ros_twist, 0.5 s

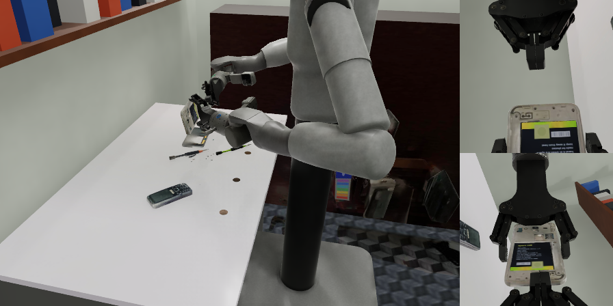R 330 -12 190, -6 100 0, 24 2 97, 0. L 344 66 181, 70 -70 -16, -25 -2 -97, 72. Camera 4 1042 616, 21 -85 -49, -97 -24 1

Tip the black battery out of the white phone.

right_twist: {linear: {x: 0.002, y: 0.085, z: -0.006}, angular: {x: 0.00, y: 0.00, z: -0.01}}
right_gripper: {position: 0.000}
left_twist: {linear: {x: 0.000, y: 0.000, z: 0.000}, angular: {x: 0.00, y: 0.00, z: 0.00}}
left_gripper: {position: 0.056}
